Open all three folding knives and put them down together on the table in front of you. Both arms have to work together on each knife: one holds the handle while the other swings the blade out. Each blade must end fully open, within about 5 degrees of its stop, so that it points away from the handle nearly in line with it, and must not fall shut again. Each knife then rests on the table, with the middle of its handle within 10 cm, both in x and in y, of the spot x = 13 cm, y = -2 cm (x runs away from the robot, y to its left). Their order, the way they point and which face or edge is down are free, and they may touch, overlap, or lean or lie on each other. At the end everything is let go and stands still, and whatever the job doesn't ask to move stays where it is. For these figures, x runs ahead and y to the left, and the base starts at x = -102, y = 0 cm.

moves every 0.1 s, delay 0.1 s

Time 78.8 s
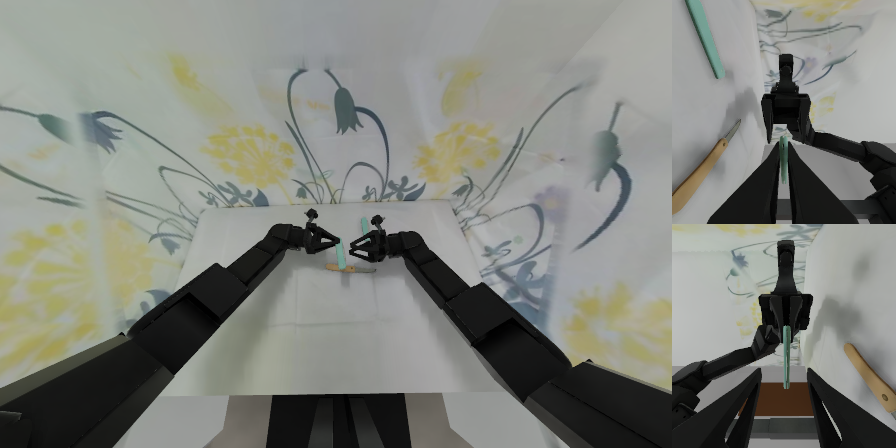C560 R511629303400501491501600500051e591600242 L504630309600500490500400501008e420597254

hold
R496501499500501500500
R493502498500502500500
R493502496
R492501495499500500500e502499501
R489501494e502499502
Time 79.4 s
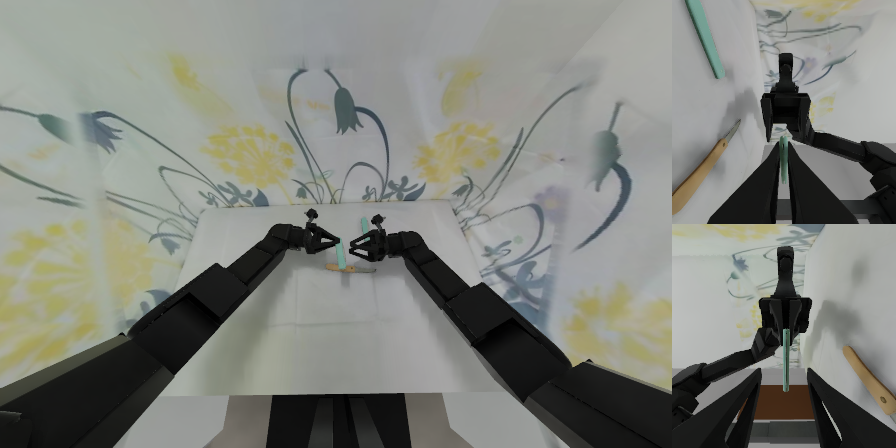C560 R509630304400501494501600499051e591600242 L504630309600500490500400501008e420597254

R489500493500500500500
R493499497
R495498496
R495497496
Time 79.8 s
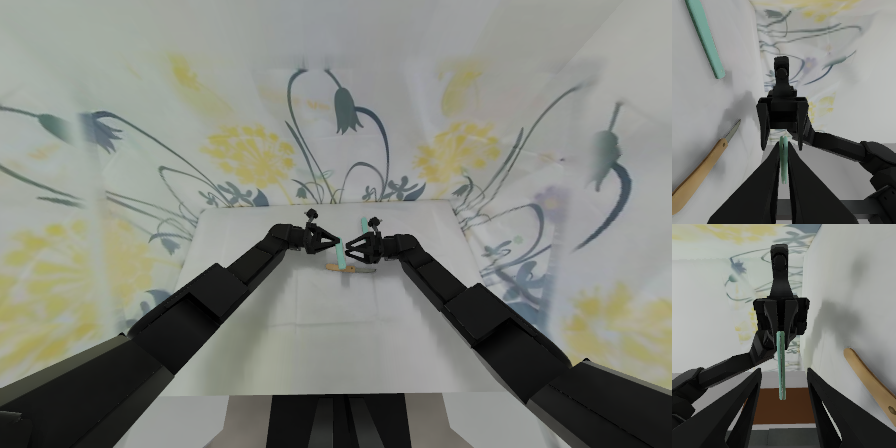C560 R508631303400501495502600498051e590600243 L504630309600500490500400501008e420597254

R495497496
R495497496
R495497496
R497498496
R498500497
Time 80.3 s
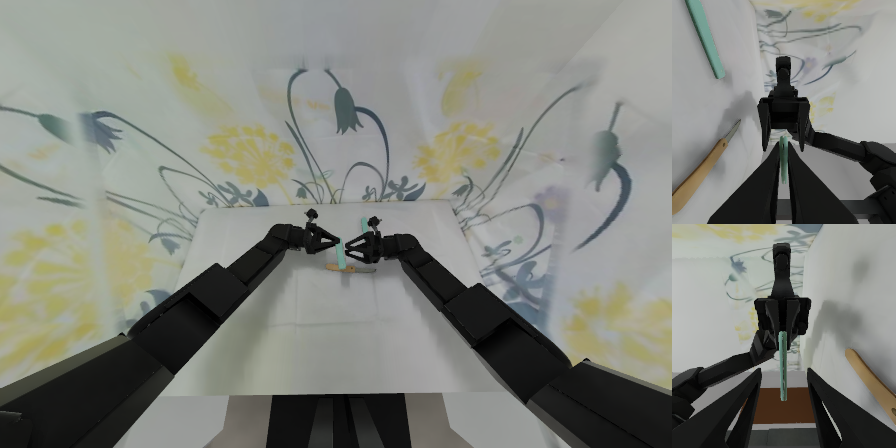C560 R507630303400501495501600499051e590600243 L504630309600500490500400501008e420597254

R499501498
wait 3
R498500499
R498499498
R498499498
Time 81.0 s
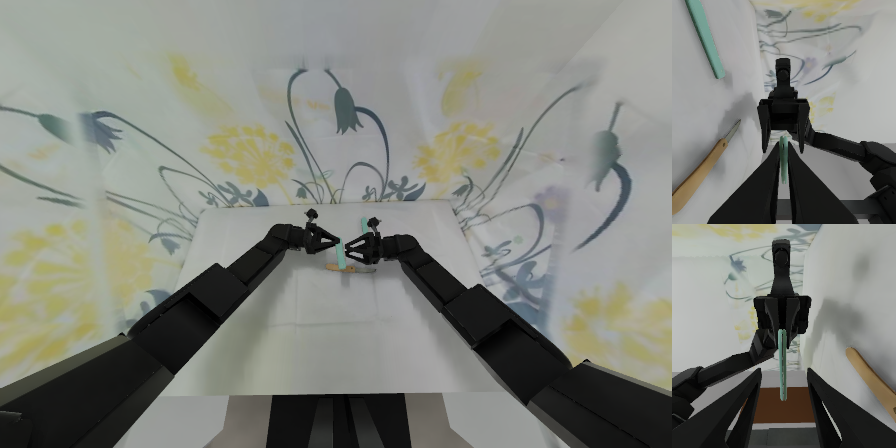C560 R507630302400501495501600499051e590600242 L504630309600500490500400501008e420597254

R498499499
hold
hold
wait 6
R500499500500500500460
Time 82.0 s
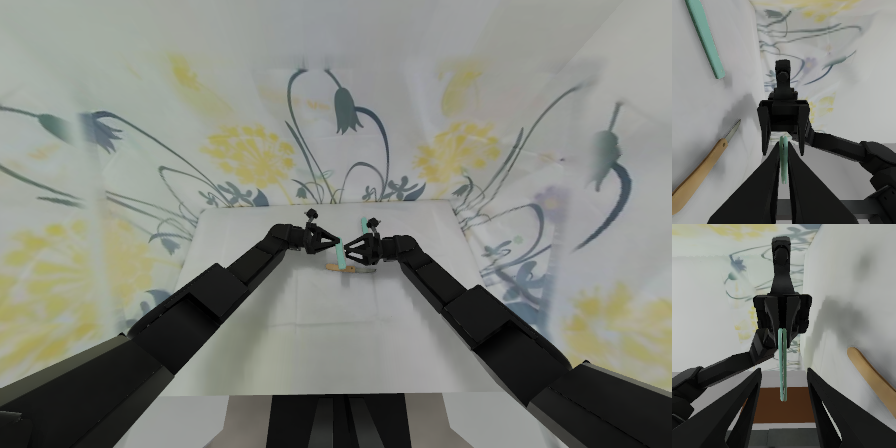C560 R506630302400501495501600499051e590600242 L504630309600500490500400501008e420597254

R500499500500500500460
R500499500500500500471
R500500500500500500491
hold
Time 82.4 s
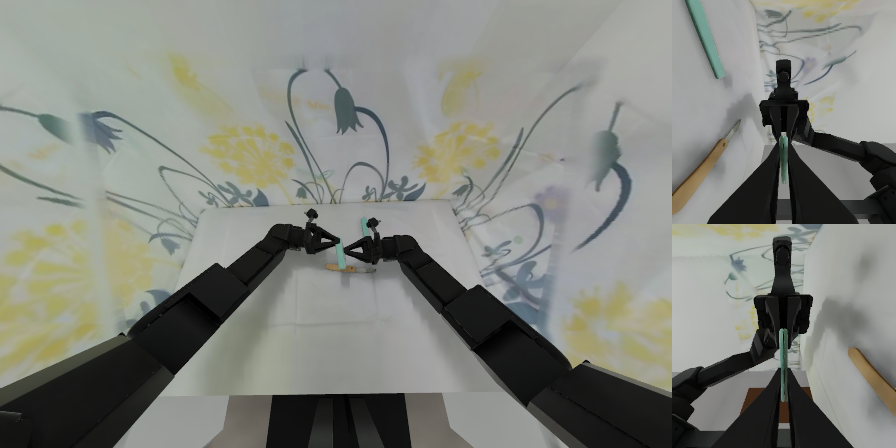C560 R506630302400501495501600499006e590600242 L504630309600500490500400501008e420597254

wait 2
R497500500
R494499500500501500500
R495498500
R497498499
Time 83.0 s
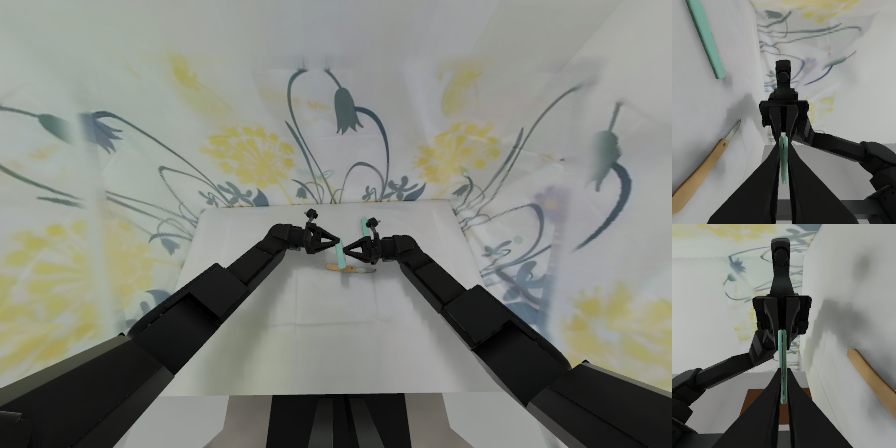C560 R506630302400502496502600499006e590600242 L503630310600500491500400501008e420597254

R497498498
R497498498
R497498498500500501494
R497498498500500501494
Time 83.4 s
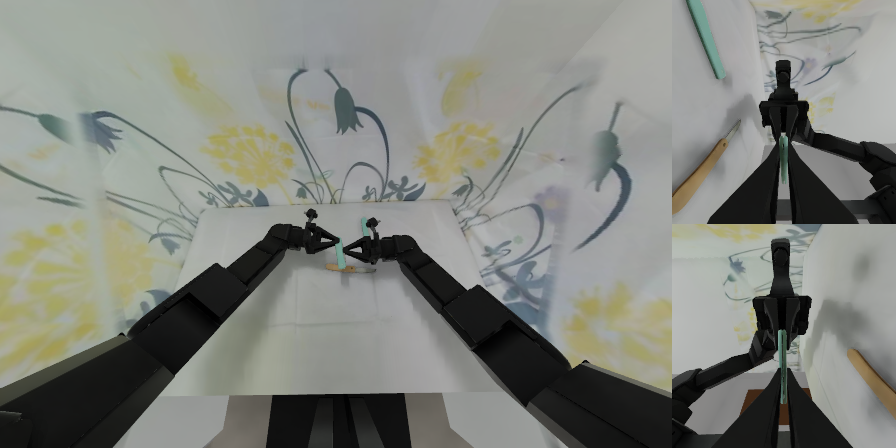C560 R506630302400502496502600499001e590600242 L503630310600500491500400501008e420597254

R497499499
R498499499
R498499499
R502499502500505501500 L498499502500495501493
R506499504500510501500 L494499504500490501493
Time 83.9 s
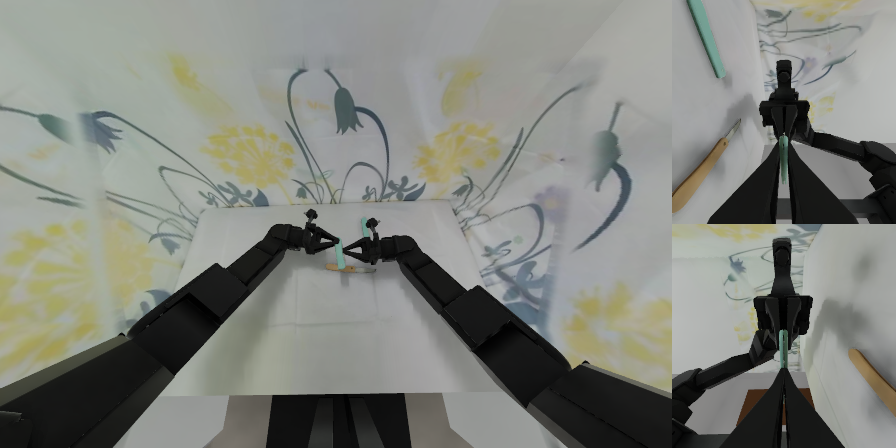C560 R506630303400501499501600498000e590601240 L503630310600500494500400501008e419597252

R508499502500514500500 L490498501501486500493
R511498503501517499500 L487497502501483500493e494507466
R512497501501517500500 L486496501501483500493e495508464
R514496503501517500500 L486496503501481499493
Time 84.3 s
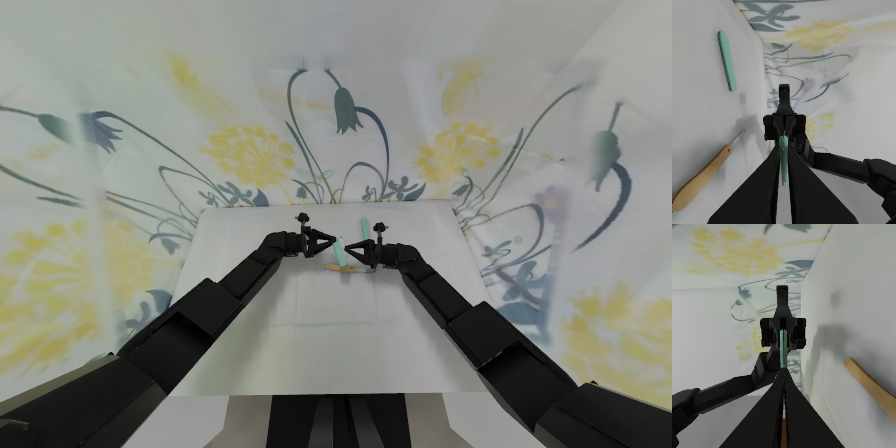C560 R508631305403501524501600497000e590602230 L500631311599501517500400502008e418599242

R514497503501518499500 L487496504502481500493
R512497502501518499500 L485495504502481501493
R510497499501517500500 L485496502501482501493
R509498498501517500500 L485496503501481500493
